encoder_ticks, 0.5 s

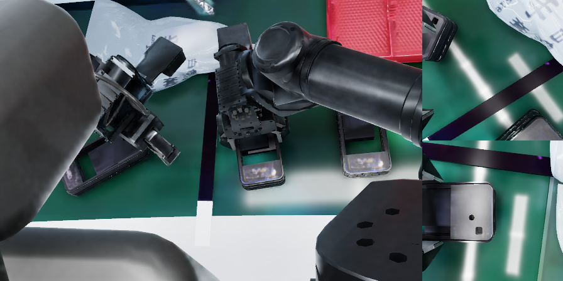R joints -43 -25 76 -79 -123 43 -69, 343 -60 33, 0 0 -100, 18 -98 0, 73. L joints -58 35 -93 -90 118 56 51, 323 118 54, -1 0 -100, -56 -83 1, 93. Camera 4 -192 879, 36 23 -91, 8 -97 -21
1559,1769,2916,1145,649,2543,1267,73,1386,2442,985,1021,3390,2682,2629,93

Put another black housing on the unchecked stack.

1554,1682,2896,1087,633,2567,1279,60,1386,2442,985,1021,3390,2682,2629,94
